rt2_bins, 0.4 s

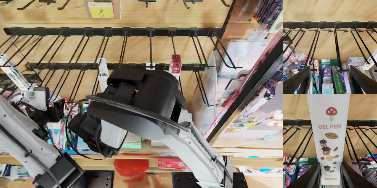R 283 139 515, 96 2 -28, 2 -100 2, 32. L 288 351 521, 93 0 -36, 1 -100 1, 62. Camera -82 -1 1051, 61 2 -79, 2 -100 -1

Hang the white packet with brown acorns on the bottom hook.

0 121 104 92 129 127 129 255 128 128 128 128 128 128 94
